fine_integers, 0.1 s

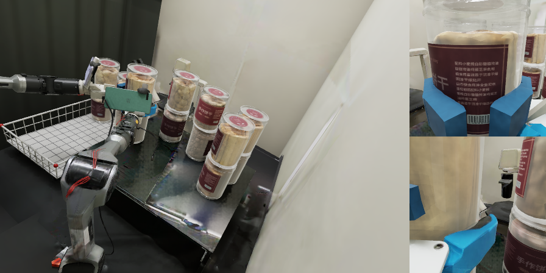R 503 -19 333, 86 50 -6, 50 -86 0, 111. L 488 -14 389, 67 -73 10, -74 -68 0, 113. Camera -252 -529 800, 84 21 -51, 39 -87 29
50324,-1945,33267,-19893,-5430,-18718,11096,48754,-1411,38886,16282,-7137,18055,11279

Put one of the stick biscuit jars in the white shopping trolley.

49802,-1519,34819,-19596,-5516,-18835,8463,47985,-342,39963,16357,-7090,18110,8527
